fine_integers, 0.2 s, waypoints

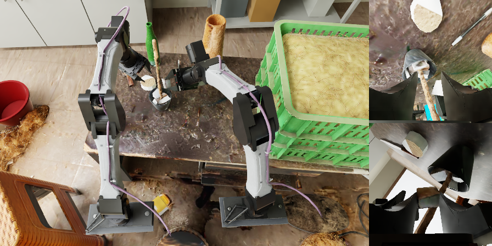R 469 51 127, 37 53 -76, -84 -15 -52, 35. L 502 146 143, 29 -20 -94, 68 -65 35, 39. Camera -106 19 850, 48 -2 -88, -5 -100 0
46886,5103,12738,-19718,14280,198,3512,50162,14602,14288,25922,11215,2794,3943

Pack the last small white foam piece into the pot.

46277,6233,12554,-19826,12556,2497,2102,50160,14601,14285,25922,11215,2792,3862
